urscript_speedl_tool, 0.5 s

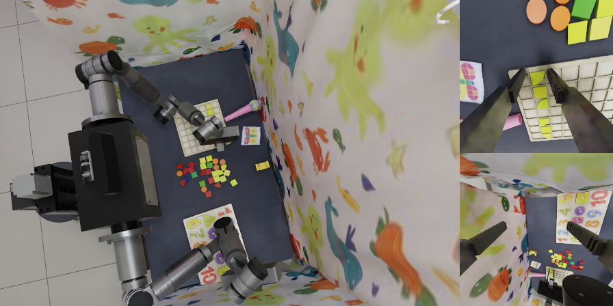R 100 1120 -173, 28 96 5, -94 28 -20, 92. L -43 1409 296, 1 100 -4, -99 1 -13, 32. Camera 1439, 0 98 18, 100 0 0

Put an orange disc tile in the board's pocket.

speedl(in_tool([0.000, 0.000, 0.000, 0.00, 0.00, 0.00]), a=5) # right
rq_move(0) # right
speedl(in_tool([0.101, -0.013, 0.009, -0.03, -0.07, 1.02]), a=5) # left
rq_move(170) # left
